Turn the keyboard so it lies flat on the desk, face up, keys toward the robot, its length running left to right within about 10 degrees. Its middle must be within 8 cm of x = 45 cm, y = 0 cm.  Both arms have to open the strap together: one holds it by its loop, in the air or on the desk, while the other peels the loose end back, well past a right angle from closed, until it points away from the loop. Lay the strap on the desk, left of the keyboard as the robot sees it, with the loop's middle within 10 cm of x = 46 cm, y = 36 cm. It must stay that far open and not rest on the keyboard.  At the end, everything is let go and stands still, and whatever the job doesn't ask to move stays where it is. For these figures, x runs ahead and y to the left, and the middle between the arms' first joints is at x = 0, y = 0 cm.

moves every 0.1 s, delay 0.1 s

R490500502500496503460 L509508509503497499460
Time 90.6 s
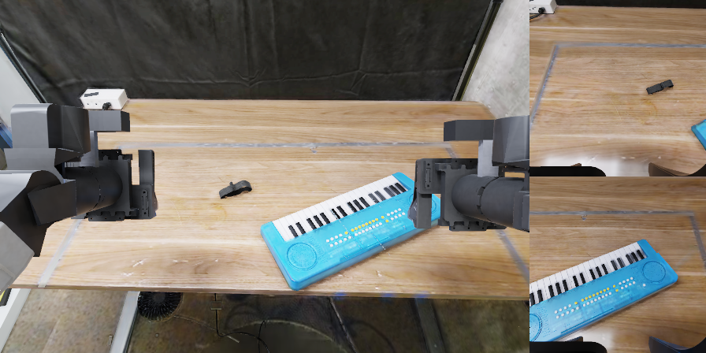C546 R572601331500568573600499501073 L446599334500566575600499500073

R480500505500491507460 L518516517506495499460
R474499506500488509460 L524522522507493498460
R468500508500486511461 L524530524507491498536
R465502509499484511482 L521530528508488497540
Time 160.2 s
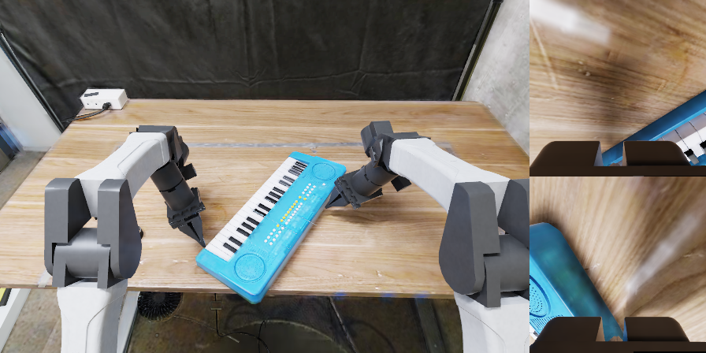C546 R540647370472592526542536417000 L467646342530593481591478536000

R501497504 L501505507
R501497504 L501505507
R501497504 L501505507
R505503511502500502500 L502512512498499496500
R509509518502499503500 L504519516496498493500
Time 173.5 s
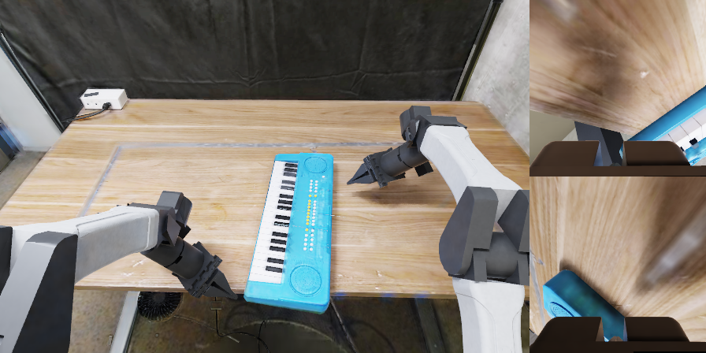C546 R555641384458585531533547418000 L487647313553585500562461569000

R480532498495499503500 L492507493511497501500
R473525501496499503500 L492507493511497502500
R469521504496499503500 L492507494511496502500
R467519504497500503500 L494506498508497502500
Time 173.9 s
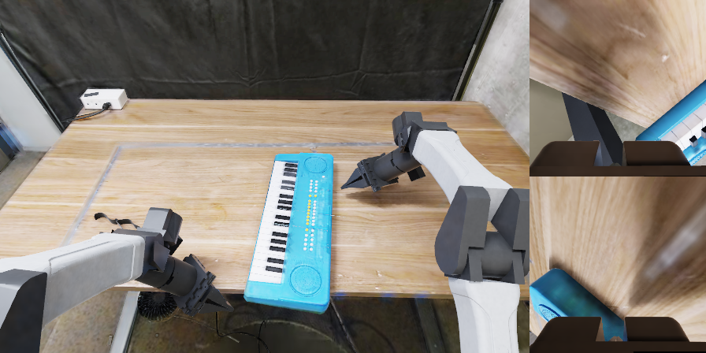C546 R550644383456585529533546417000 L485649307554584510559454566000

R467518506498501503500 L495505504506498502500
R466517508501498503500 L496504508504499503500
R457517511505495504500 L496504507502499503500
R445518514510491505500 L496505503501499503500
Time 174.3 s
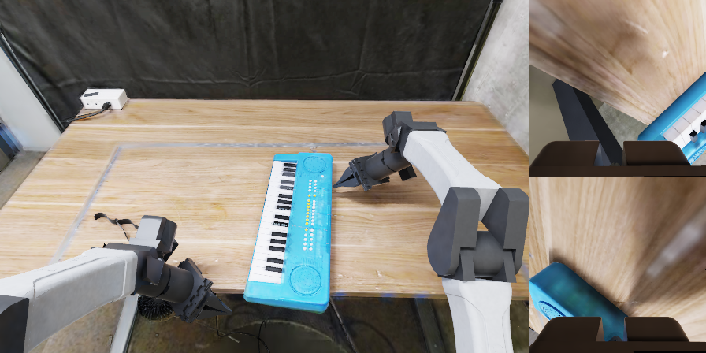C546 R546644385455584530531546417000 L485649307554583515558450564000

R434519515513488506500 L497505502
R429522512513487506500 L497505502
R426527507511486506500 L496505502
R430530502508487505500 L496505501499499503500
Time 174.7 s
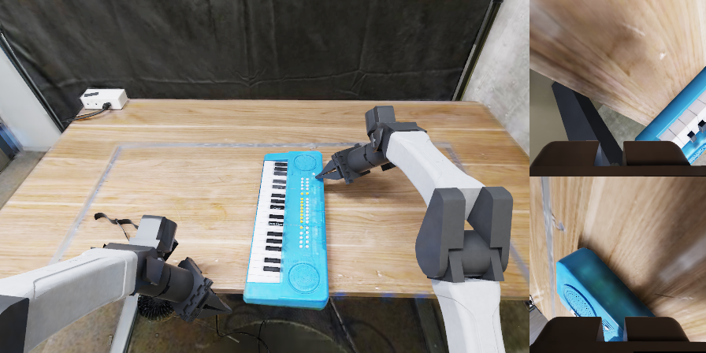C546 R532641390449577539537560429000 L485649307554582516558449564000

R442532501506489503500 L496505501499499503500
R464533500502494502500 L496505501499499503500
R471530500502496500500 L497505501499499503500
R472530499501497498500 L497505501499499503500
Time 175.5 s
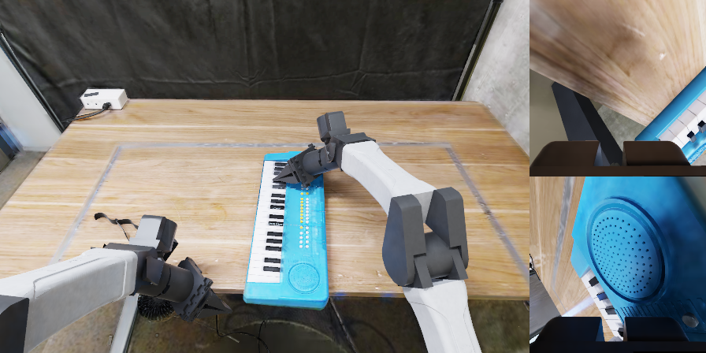C546 R506643389440570539545570445000 L485649307554582516558449564000

R486522503501501497500 L497505501
R489521504501502497500 L497504501
R489521503500502497500 L497504500
R488521502499501497500 L498504500
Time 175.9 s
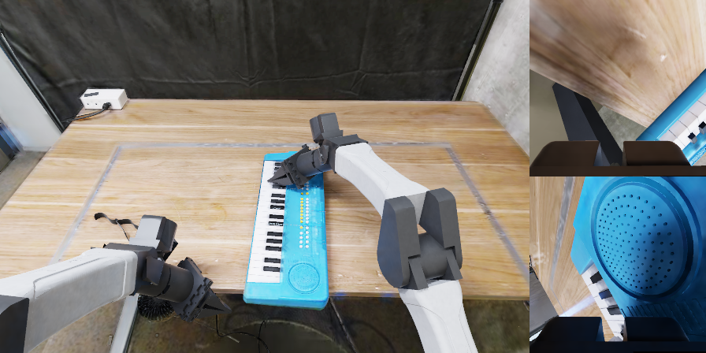C546 R503643389441570540546571446000 L484649308553583516558450564000

R487521501499501497500 L498504500
R487521501499501497500 L498504500
R492523500498502497500 L498503500
R495523501498502498500 L498504500
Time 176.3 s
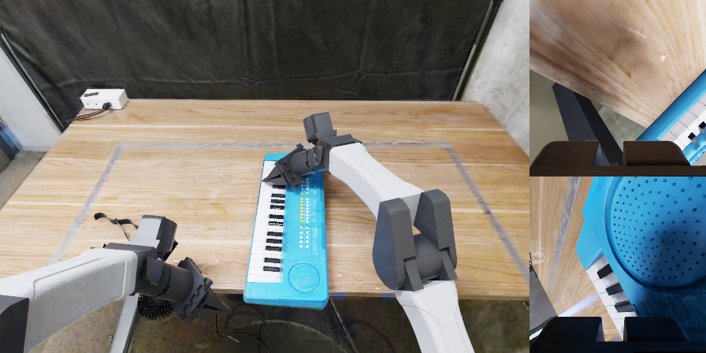C546 R500643389441570541547571448000 L484649308553583516558450564000

R497523502498502498500 L498503500
R499523502498502498500 L498503500
R498523502498502498500 L499503500
R498522502498502498500 L499503500
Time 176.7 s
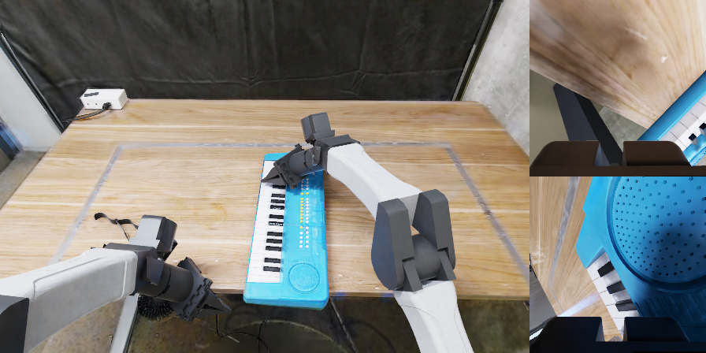C546 R499643389442570542548571448000 L484649308553583517558450564000

R498522501498502498500 L499503500
R498522501498501499500 L499503500
R498522501498501499500 L499503500
R498523501497501499500 L499502500
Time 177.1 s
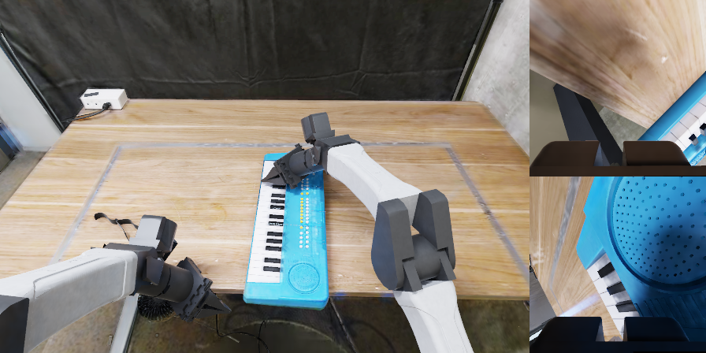C546 R500643389442570542548571448000 L484649308553583517558450564000

R498523500497501499500 L499502500
R498522500497501499500
R498522500497501499500
R498522500497501499500
R498523500497501499500
R498522500497501499500
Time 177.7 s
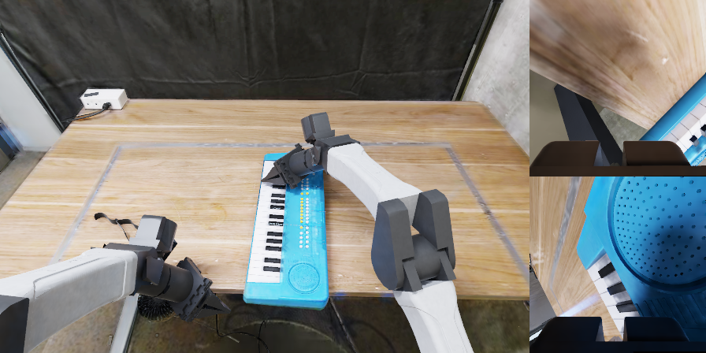C546 R500643389442570542548571448000 L484650308552584517559451564000

R498521500498501499500
R498518501
R498518500
R498518500498501498500
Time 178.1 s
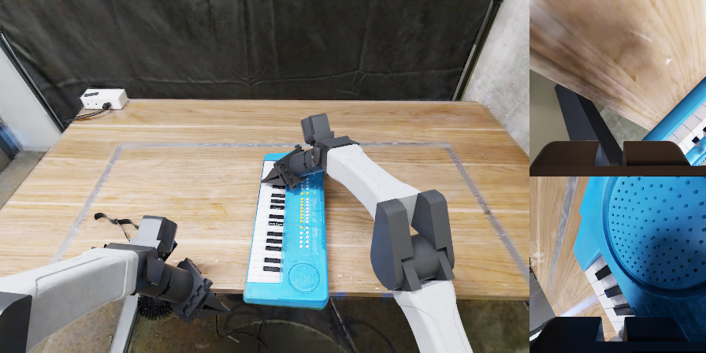C546 R499644390442570542547571448000 L484650308552584516559451565000

R498519499497501498500
R498519499497501498500
R498518499497501499500
R498518499497501499500
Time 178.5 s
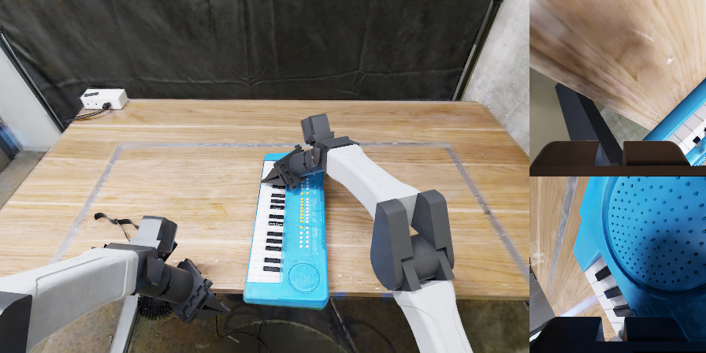C546 R500644390442570542547571448000 L484650307552584516559452565000

R498518499497501499500
R498518499498501498500
R498518499
R498518499498501498500
R502503497500499497500 L500499500504504501500
R506489495503497495500 L500499500508507503500
R510475494505495493500 L500498501512509504500
R510473493505495493500 L500497501511508503500
R518466493509493491500 L500495502515511504500
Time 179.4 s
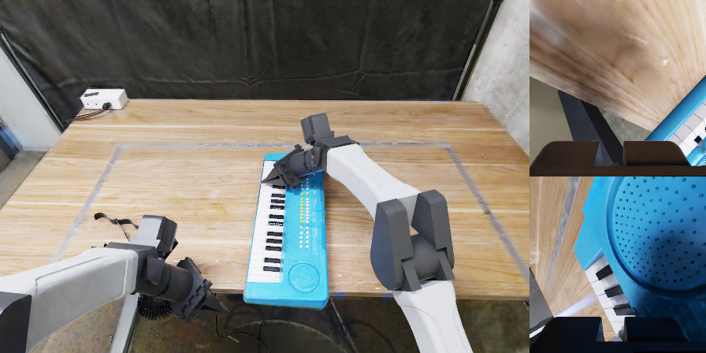C546 R500644389443571542551570450000 L483650308551585517562451561000

R524460494514489489500 L501495500519515506500
R532462497518486486500 L501495499522518507500
R540467499520485485500 L501496498523519508500
R543474501521485484500 L500497499523519508500
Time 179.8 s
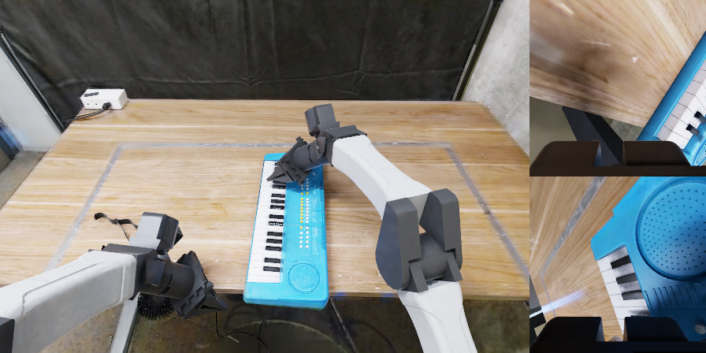C546 R505638387444572542562569464000 L483649309549584524571446544000

R543479500521485484500 L499498499523519508500
R541484499521484483500 L499498499524519508500
R538486500522483484500 L499497499524520508500
R537485503523482484500 L500497500524520508500
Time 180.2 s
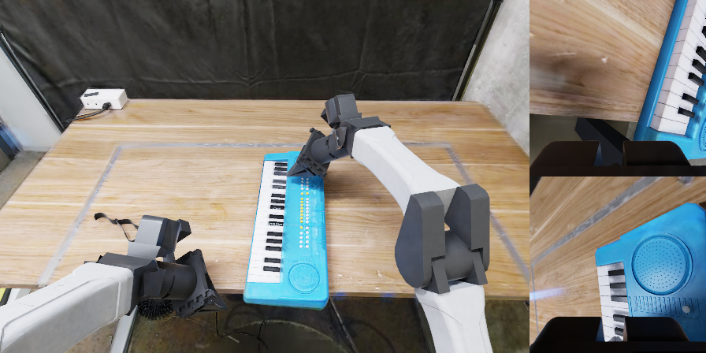C546 R515635387448572546574565482000 L482648309548582531580445523000

R537483504524482484500 L501497501524520508500
R537481505525482484500 L501499501524520509500
R537479504525482485500 L502500500524520509500
R536478505526482485500 L502501500525520508500
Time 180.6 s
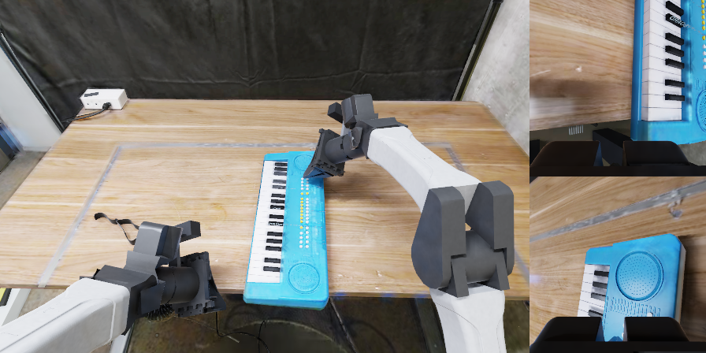C546 R527636387450571549584553508000 L482647310548578540586450493000

R536477506526482485500 L503502501525519508500
R534479505526481486500 L503502502525519508500
R533480505525481486500 L504500503525520508500
R525488504525481486500 L504499504526520508500
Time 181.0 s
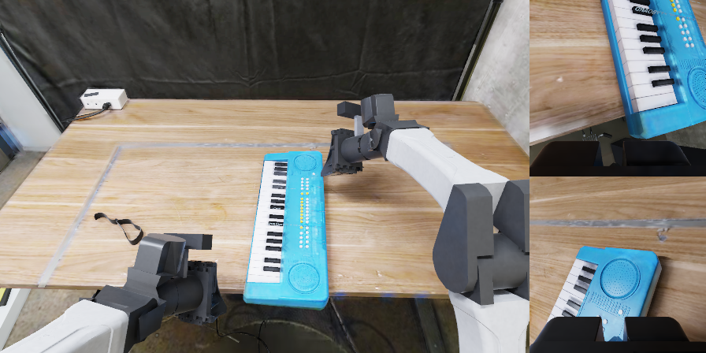C546 R538635387451568555587537531000 L482649309550573546586461468000

R519495504525481485500 L504499504526520508500
R512504504525481485500 L504499503526520507500
R508508506525480485500 L504499503525520507500
R506508507522485489500 L504498503523518506500
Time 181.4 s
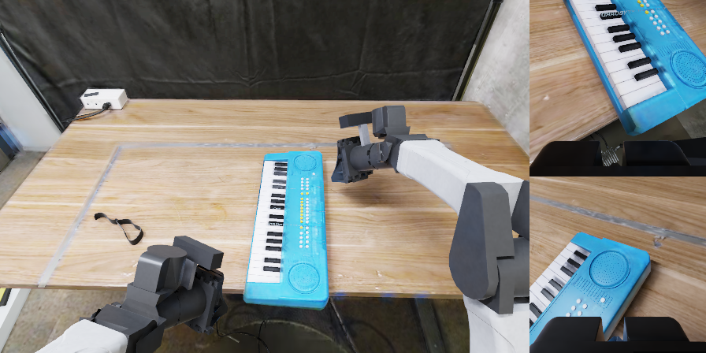C546 R544640386451565557584519551000 L483650310553567552581477446000

R504503509518489493500 L506496502520516505500
R503497510515493496500 L507495501517514503500
R502492511513495498500 L507495500515512502500
R502494508510496499500 L507496499512510501500
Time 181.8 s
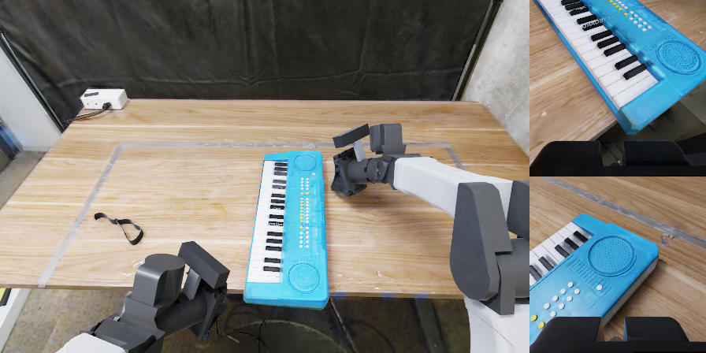C546 R545647386450563559579506561000 L482650311556562555574492434000

R502498504507497500500 L506496497509508500500
R502501502505498500500 L506496497506506499500
R502503501503499500500 L506496496504505499500
R502505501 L506497495503504498500
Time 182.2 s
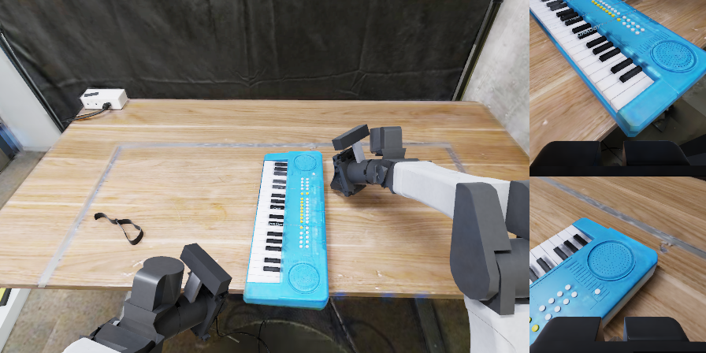C546 R545647388449560562578502562000 L483650312557560556572497430000

R502506501 L506498495503504498500
R502507500 L506498495503504498500
R502508498 L506498494503504498500
R502508497 L506499494502504498500
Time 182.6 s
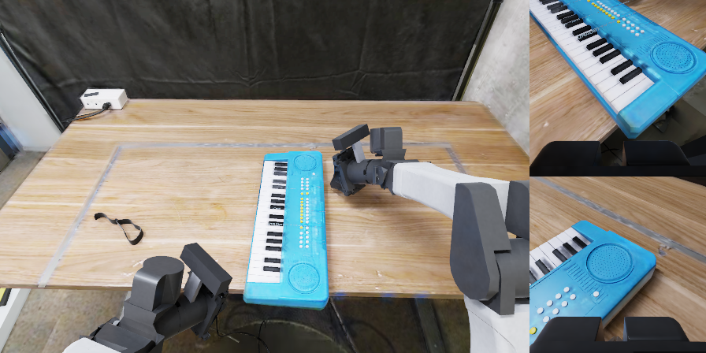C546 R545647388449558563578501563000 L483650312557559557572498430000

R502508497 L506499493502504498500
R502507498 L506499493502504498500
R502506498 L505499493502504498500
R502506498 L505499493502504498500
R502506498 L505499493502504498500
R502506498 L505499493502504498500
R502507498 L505499494502504498500
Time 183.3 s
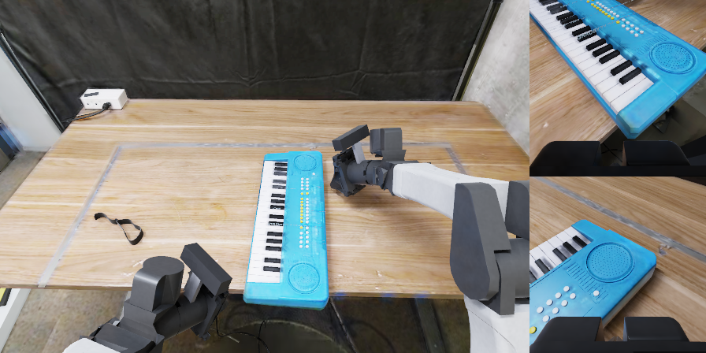C546 R545647388449558563578501563000 L483650312558559557571498430000

R502506498 L505499495501503499500
R502505498 L504499497
R502504499 L503498498
R502504499 L502498499
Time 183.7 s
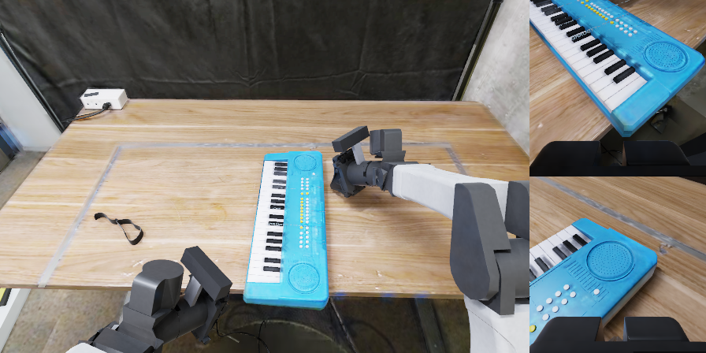C546 R545648388449559563578501563000 L484650311559558556570498428000

R502504499 L502499499
R502504499 L502499499
R502504499 L502500499
R501504499 L502500499
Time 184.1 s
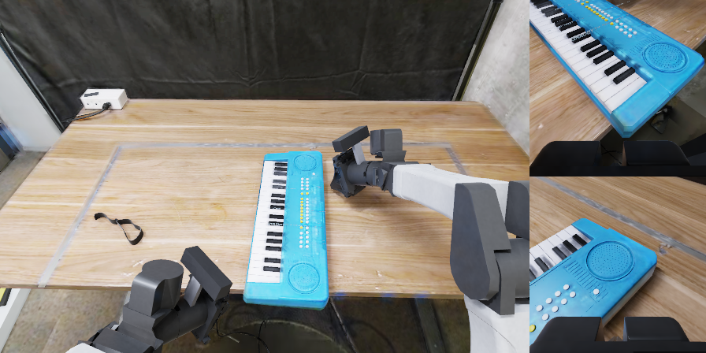C546 R545648388449558563578501563000 L484649311559558556570498428000

R501504499 L502500499
R500503499 L502499499
R499503499 L502500499
R499503499
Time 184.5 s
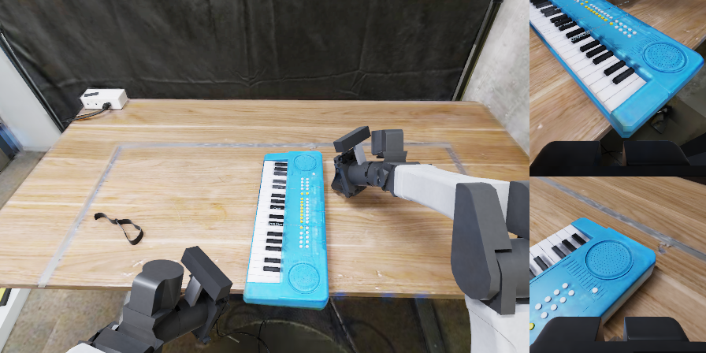C546 R546648388449558563578501563000 L484649311559558556569498428000

R499503499
R500503499
R500503499
R500503499
R499502500
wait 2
R493503502
R486504505
R478503506
R474499507
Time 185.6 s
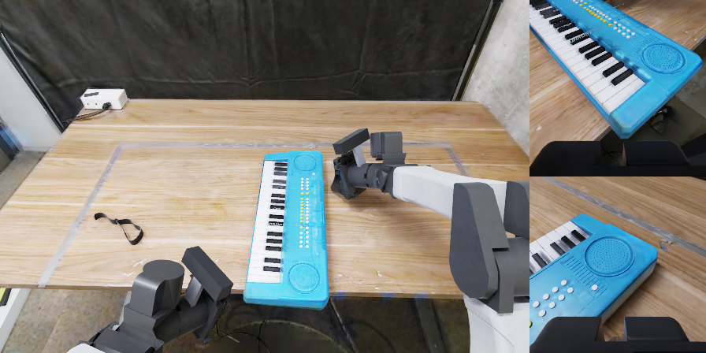C546 R545650388448559562578502563000 L484649311560558556569498428000

R468492509
R465491510
R464492512502499500500
R458493512501495501500
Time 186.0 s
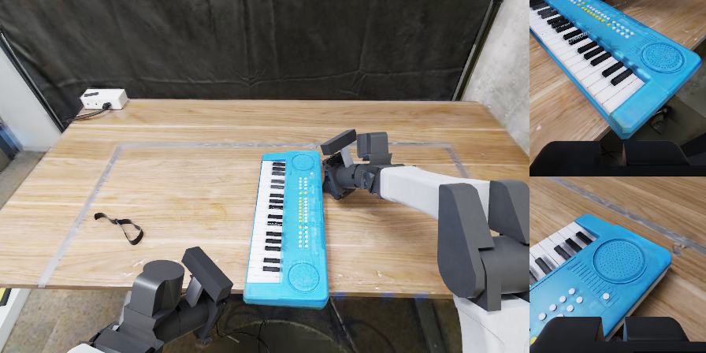C546 R539651389449560562578501563000 L484649310560558556569498428000

R447494511501491502500
R438496506500489502500
R447497499498490502500
R444500493496488502500
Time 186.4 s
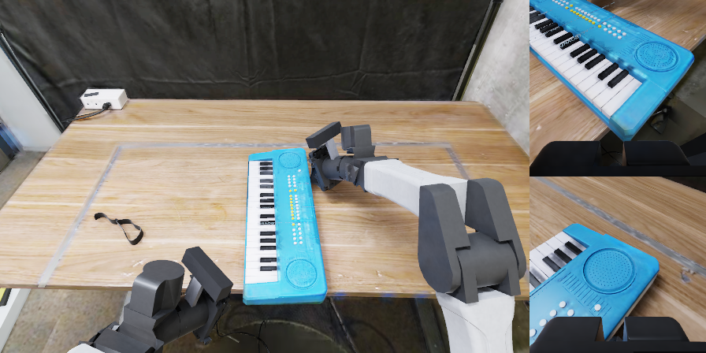C546 R532649395448558563576497565000 L484649310560558556569498428000

R442500491495487502500
R450502489495489503500
R447502486495488503500
R446504482494488502500
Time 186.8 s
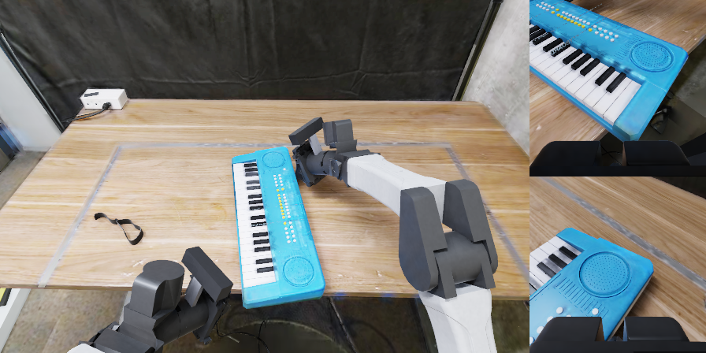C546 R522648398445557561572495569000 L484649310560558556569498428000

R444505482494487502500
R451505481494489503500
R454506479494489503500
R459505479493490503500
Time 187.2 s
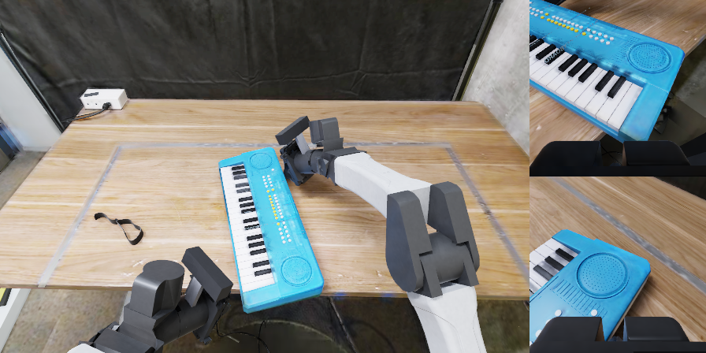C546 R513648398441557558567495574000 L484649310560558556569498428000

R460505480493490503500
R460504480493491502500
R460503480494491502500
R461503480494491503500
